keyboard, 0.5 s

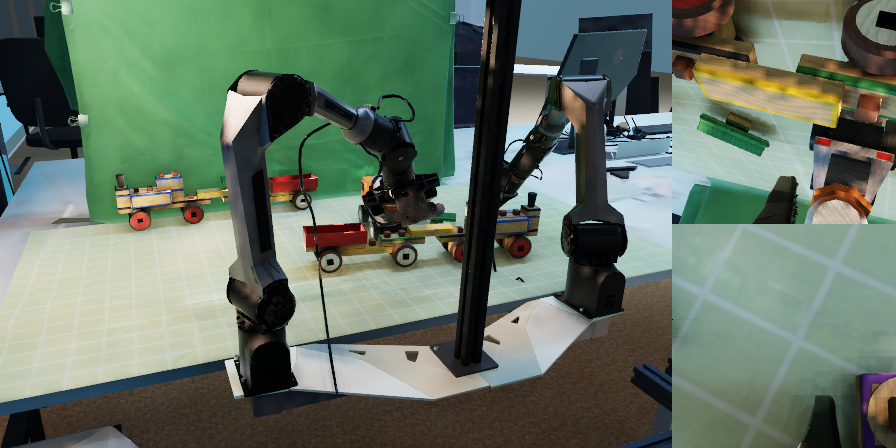R 395 471 1328, -37 87 33, 66 0 75, 57. L 131 361 1011, 17 75 64, -96 28 -7, 72. Camera 499, 0 36 93, 100 0 0

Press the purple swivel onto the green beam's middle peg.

R> a3 f7 w2
